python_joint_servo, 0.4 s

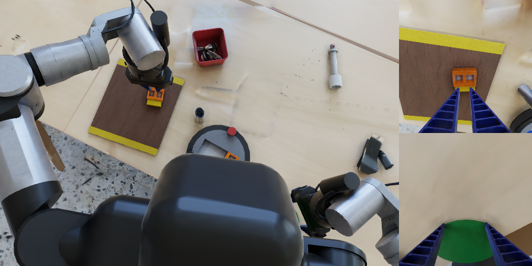R joints 20 -71 8 -144 -61 79 14, 112 -273 14, -6 11 -99, -87 -49 0, 70. L joints -84 55 -81 -87 91 75 39, 404 176 61, 0 0 -100, -2 -100 0, 19. Camera 92 -1 983, 21 3 -98, 14 -99 0
right.servo_j([0.342, -1.236, 0.133, -2.506, -1.070, 1.375, 0.243])
right.gripper.move(0.070)
left.servo_j([-1.459, 0.968, -1.414, -1.519, 1.580, 1.312, 0.679])
left.gripper.move(0.019)

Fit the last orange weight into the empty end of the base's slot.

left.servo_j([-1.424, 0.947, -1.430, -1.500, 1.554, 1.273, 0.685])
left.gripper.move(0.020)
